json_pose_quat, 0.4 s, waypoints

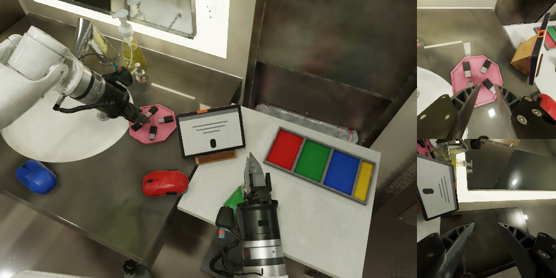R 407 -94 169, 94 21 26, -26 -6 96, 40. L 557 190 63, 25 -48 -84, -61 -75 25, 30. Camera 85 -56 705, 56 8 -83, 15 -99 0
{"right": {"position": [0.407, -0.094, 0.169], "rotation": [0.496, 0.381, 0.473, 0.620], "gripper": 0.040}, "left": {"position": [0.557, 0.190, 0.063], "rotation": [0.198, 0.915, -0.289, 0.199], "gripper": 0.030}}

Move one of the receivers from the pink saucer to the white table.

{"right": {"rotation": [0.497, 0.381, 0.473, 0.620]}, "left": {"position": [0.554, 0.219, 0.046], "rotation": [0.042, 0.939, -0.318, 0.123]}}
